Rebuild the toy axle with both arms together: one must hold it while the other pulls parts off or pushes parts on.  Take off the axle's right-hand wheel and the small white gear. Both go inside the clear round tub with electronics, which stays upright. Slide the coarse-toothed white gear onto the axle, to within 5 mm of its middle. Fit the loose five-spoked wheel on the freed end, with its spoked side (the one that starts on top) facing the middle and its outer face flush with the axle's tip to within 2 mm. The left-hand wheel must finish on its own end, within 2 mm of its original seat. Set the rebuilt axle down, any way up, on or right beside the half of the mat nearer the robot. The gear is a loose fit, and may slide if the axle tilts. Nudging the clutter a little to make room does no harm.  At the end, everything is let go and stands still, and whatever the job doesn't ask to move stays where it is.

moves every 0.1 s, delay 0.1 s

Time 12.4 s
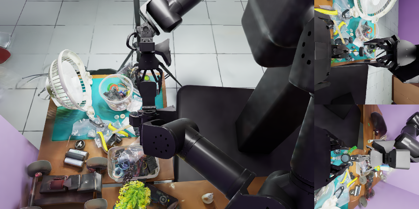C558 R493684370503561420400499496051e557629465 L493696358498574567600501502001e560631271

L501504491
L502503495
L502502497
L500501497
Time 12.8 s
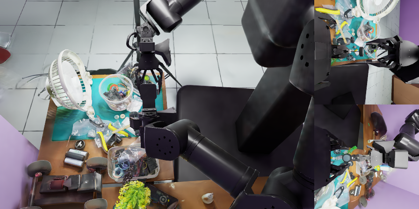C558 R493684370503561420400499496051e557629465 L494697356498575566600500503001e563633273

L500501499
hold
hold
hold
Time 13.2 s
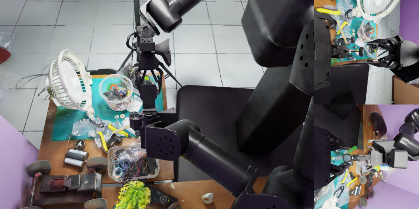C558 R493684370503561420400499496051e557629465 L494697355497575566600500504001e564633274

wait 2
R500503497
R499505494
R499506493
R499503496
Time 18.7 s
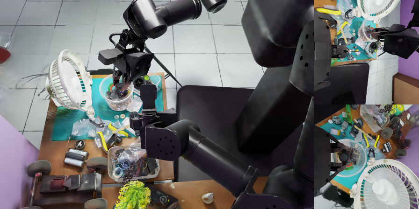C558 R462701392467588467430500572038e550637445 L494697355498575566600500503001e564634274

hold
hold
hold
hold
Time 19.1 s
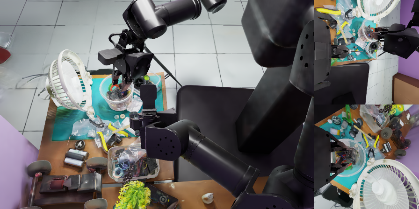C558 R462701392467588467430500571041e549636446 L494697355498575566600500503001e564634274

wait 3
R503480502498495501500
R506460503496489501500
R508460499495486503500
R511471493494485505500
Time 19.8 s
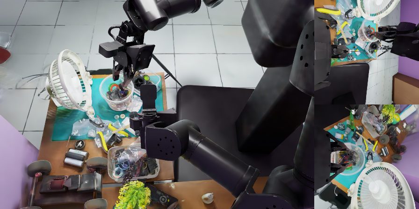C558 R464692392470587460424503565041e549634451 L494697355498575566600500503001e564634274

R520485487493484504500
R525495485493484503500
R526499483492484502494
R526499483492484502494
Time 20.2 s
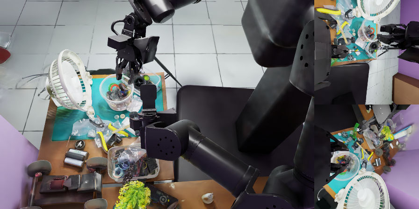C558 R471686386475580445411503546040e552631460 L494697355498575566600500503001e564634274

R526499485493484503493
R527499485493484503495
R526499484492484502494
R526499484492484502500
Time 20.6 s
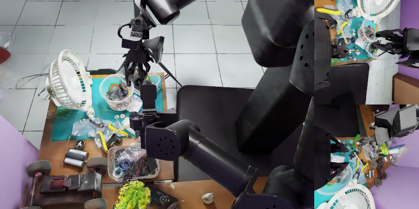C558 R481684379485572432403503524033e556629465 L494697355498575566600500503001e564634274

R525500485493484502495
R525501484493484502500
R517505483495489502500
R510508485497493502500
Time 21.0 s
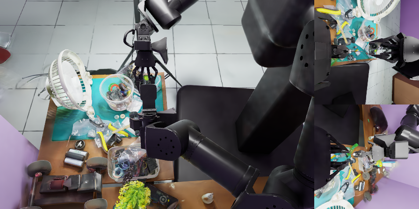C558 R490684372499563423400501502028e556628466 L494697355498575566600500503001e564634274

R507506486498495501500
R504506489
R502505490
R501505492
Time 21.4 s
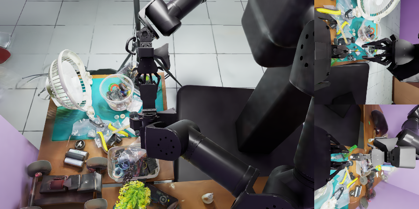C558 R493687367502562421400500497028e555630463 L494697355498575566600500503001e564634274

R500504493
R499504493
R500504493
R500504493
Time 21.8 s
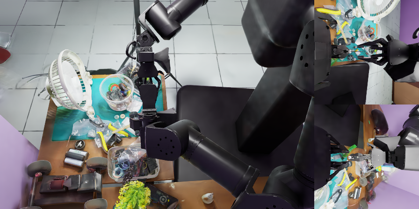C558 R493689364503562421400500497028e555631461 L494697355498575566600500503001e564634274

R500503495
R499500497
hold
hold
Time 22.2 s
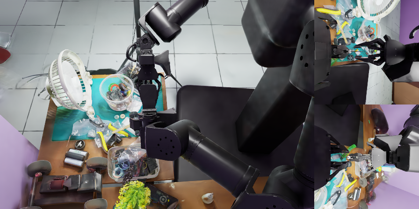C558 R493690363503562421400500497028e554632459 L494697355498575566600500503001e564634274

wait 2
R500502497
R501504494
R501503495
R500503496499500500495
R499504495500500500495
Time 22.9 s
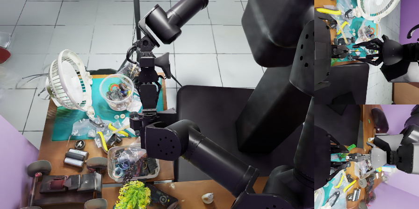C558 R493691361503561421400500496027e554632458 L494697355498575566600500503001e564634274

R500504496
R500503495
R500504495
R501504495
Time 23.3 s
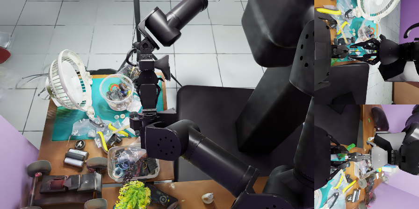C558 R493692359503562421400500496023e553633457 L494697355498575566600500503001e564634274

R500502498499500500477
R500500500500500500477
R500500500500500500487
R500500500500500500490
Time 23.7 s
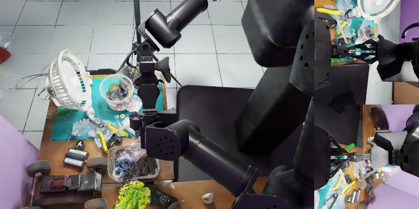C558 R493693358503561421400500496012e553634456 L494697355498575566600500503001e564634274

R500500500500500500490
R500500500500500500490
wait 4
R500496506
R500491511
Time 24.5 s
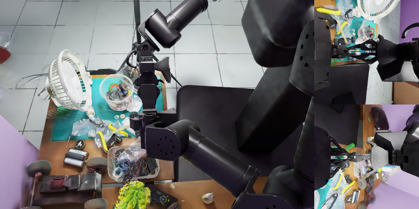C558 R493693358503561421400500496012e553634456 L494697355498575566600500503001e564634274

R499489514
R499489514
R500490514 L501499498500499501500
R500490514 L501499497500498503500
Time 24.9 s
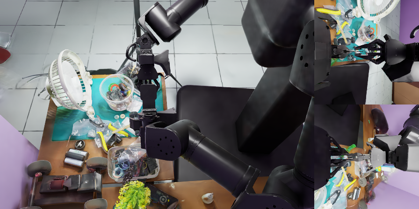C558 R493689363502561421400499496012e554631460 L494697355497575566600501504001e565633274

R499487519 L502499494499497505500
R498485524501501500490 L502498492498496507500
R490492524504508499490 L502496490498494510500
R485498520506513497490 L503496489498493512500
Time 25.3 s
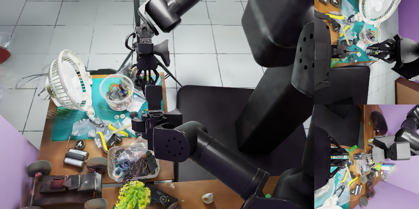C558 R491684371501562422400500499012e556629465 L494696353487576564599510509001e570632271

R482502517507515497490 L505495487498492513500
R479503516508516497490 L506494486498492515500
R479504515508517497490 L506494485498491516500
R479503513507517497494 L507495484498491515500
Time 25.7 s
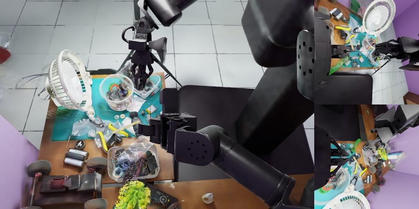C558 R484686379487571431402503521003e557628466 L494694347463572558593531521001e582629267

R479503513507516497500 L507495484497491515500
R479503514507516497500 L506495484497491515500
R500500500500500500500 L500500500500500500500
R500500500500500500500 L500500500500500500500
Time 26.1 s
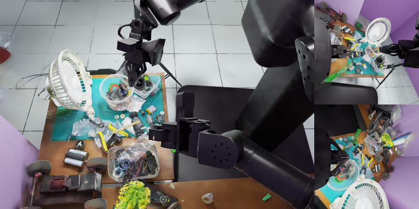C558 R477687383478578441409504540000e556631462 L496693341444565551583548530001e592626265

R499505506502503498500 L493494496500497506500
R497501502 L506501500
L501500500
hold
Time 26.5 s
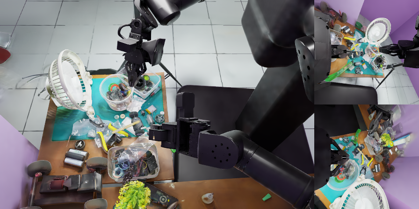C558 R477688384478578442409505541000e556631462 L495692341442564550581550531001e593626265

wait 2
R503502498501508500523 L501497493498496507500
R505504496501517499523 L503495486497492514500
R510504492500519498518 L508496485497491515500
R510504493500519498505 L508497484497491515500
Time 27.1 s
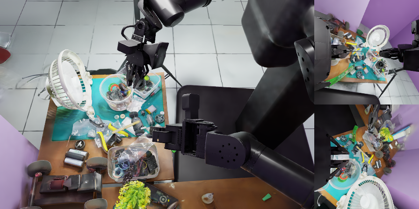C558 R477689384470579447416504555019e560634457 L495690337429556544570562536001e597624265

R509504494500519499500 L507497484497491515500
R509505494500519499500 L508498484497491515500
R510505494500520498500 L507498484497490515500
R510505494500520498500 L507498484497490515500
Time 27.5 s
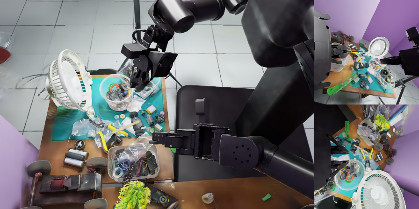C558 R480691382457580459435504576022e571640443 L497687330413538531548578541001e604623267

R510505493500519498500 L507497484497491515500
R510506494500519498500e524502464 L508498484497491515500
R509506494500520498500e522499466 L507498484497491515500
R509506495500520498500 L507498485497491515500
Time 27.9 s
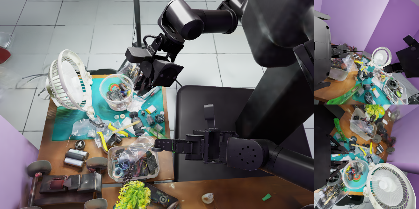C558 R482692379449581473459504591022e580642428 L498684323403516516521588543001e608624272

R510506494500519498500 L505501492498495509500
R510507496501519498500 L502503499
R509507497501519498500
R510507494501518498500
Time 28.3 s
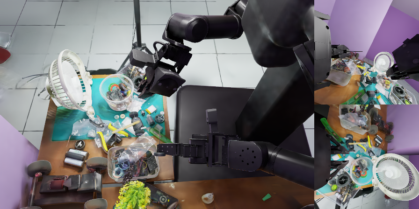C558 R485694378444582490487504599022e585641423 L500684319401506510509590542001e609625275

R510507494501518498500
R510507493500518498500
R509510493500518498500e495501501
R507512494501518498500e490502501
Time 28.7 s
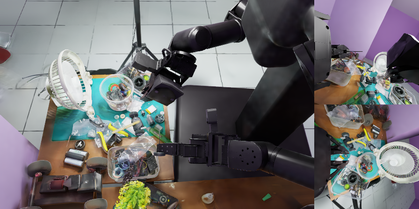C558 R488696376446584506516503599022e585641422 L500684320401505510509590542001e609625275

R502517497502516499500
R500518498501513499500
R500515499501509499500e487502500
R499512499501507499500e486502502
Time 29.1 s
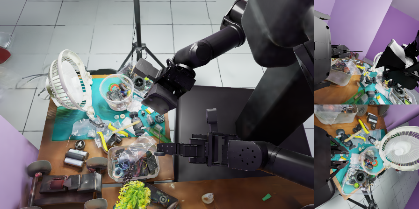C558 R488702375450584518537502593022e581642421 L500684320401505510509590542001e609625275

R498510501501505500500
R498509501501504500500
R499508500501504500500
R499507500501504500500e486501505
